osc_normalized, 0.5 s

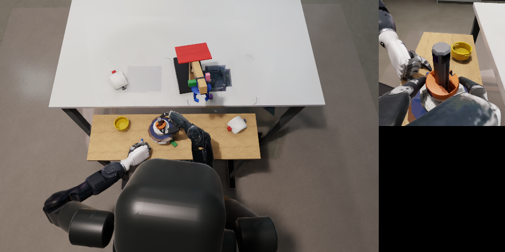R 433 106 43, -14 86 -49, 99 16 1, 46, tips -1 83 170, 6 146 175, -6 102 117, -26 105 118, -44 107 116. L 380 203 -84, 87 7 -50, 8 -100 0, 28, tips -6 80 181, -5 131 185, 9 98 122, 27 101 123, 45 104 119. Camera 12 -37 1085, 37 1 -93, 4 -100 0

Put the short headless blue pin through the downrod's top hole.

[0.000, 0.000, 0.000, 0.000, 0.000, 0.000, 0.20, 0.000, 0.000, 0.000, 0.000, 0.000, 0.000, 0.000, 0.000, 0.000, 0.000, 0.000, 0.000, 0.000, 0.000, 0.000, -0.001, 0.000, 0.078, -0.001, -0.004, -0.004, 1.00, 0.001, 0.057, -0.011, 0.000, -0.056, -0.025, 0.000, 0.000, 0.000, 0.000, 0.000, 0.000, 0.000, 0.000, 0.000]
